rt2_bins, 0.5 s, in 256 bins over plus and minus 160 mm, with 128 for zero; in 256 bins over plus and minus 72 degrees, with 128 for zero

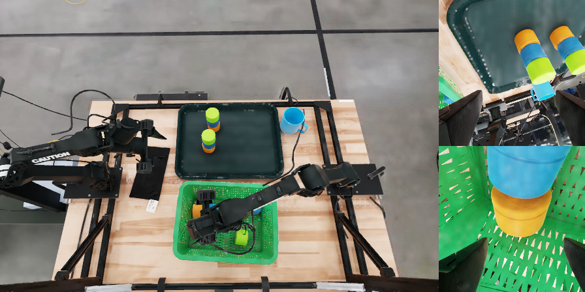R -129 93 76, 27 50 -83, -95 -1 -31, 62. L 81 207 193, 21 -69 -69, 95 -1 31, 61. Camera -301 4 1036, 42 1 -91, -1 -100 -1

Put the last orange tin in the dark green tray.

0 134 127 111 128 128 128 56 128 128 128 128 128 128 56
